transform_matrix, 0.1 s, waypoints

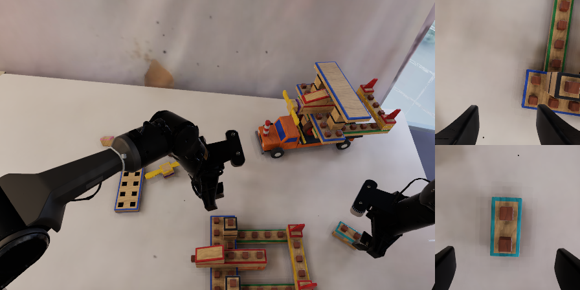R 299 -343 79, 11 20 -97, 87 -49 0, 81. L 328 11 160, 15 -29 -95, -96 -29 -6, 49. Camera 2 -36 733, 60 8 -79, 13 -99 0
right matrix: 0.472 0.874 0.114 0.299 0.851 -0.486 0.197 -0.343 0.228 0.004 -0.974 0.079; gripper: 0.081
left matrix: 0.255 -0.955 0.149 0.328 -0.912 -0.289 -0.291 0.011 0.321 -0.062 -0.945 0.160; gripper: 0.049

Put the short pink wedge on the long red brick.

right matrix: 0.484 0.866 0.127 0.302 0.837 -0.501 0.220 -0.338 0.254 0.000 -0.967 0.073; gripper: 0.082
left matrix: 0.256 -0.955 0.149 0.328 -0.912 -0.290 -0.292 0.011 0.322 -0.061 -0.945 0.161
